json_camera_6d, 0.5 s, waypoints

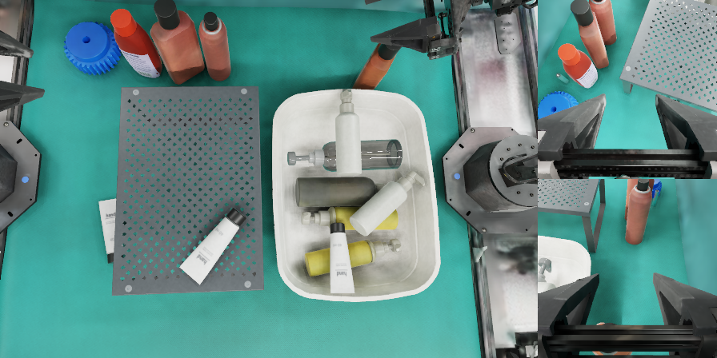R 165 -244 551, -92 11 37, -8 -99 9, 56. L -288 -127 432, 64 -13 76, 37 92 -16, 49. Camera 691, 5 -18 -98
{"right": {"position": [0.165, -0.244, 0.551], "rotation": [-0.378, -0.057, -0.924, -0.078, -0.993, 0.093], "gripper": 0.056}, "left": {"position": [-0.288, -0.127, 0.432], "rotation": [0.677, -0.377, -0.632, 0.366, 0.918, -0.155], "gripper": 0.049}}

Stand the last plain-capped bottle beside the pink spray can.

{"right": {"position": [0.235, -0.236, 0.563], "rotation": [-0.440, -0.101, -0.892, -0.033, -0.991, 0.128], "gripper": 0.055}, "left": {"position": [-0.288, -0.127, 0.432], "rotation": [0.676, -0.377, -0.633, 0.367, 0.917, -0.155], "gripper": 0.050}}
